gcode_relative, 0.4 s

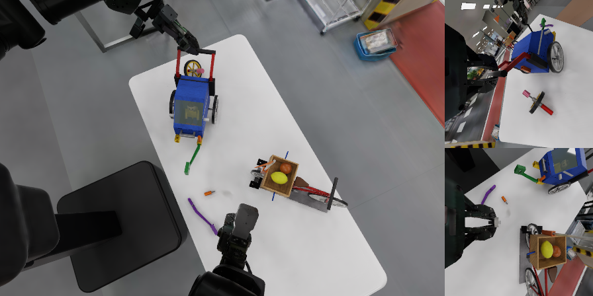R 472 -226 137, 27 31 -91, 72 -69 -2, 10. L 587 357 215, 46 -66 -59, 48 74 -47, 16. Camera 449 -166 899, 10 22 -97, 91 -42 0

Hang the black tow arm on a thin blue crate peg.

T1 G91 G1 X42.8 Y-18.5 Z2.2 A-3.8 B3.1 C-1.1 S0.0
T2 G91 G1 X0.0 Y0.0 Z0.0 A0.0 B0.0 C0.0 S0.0
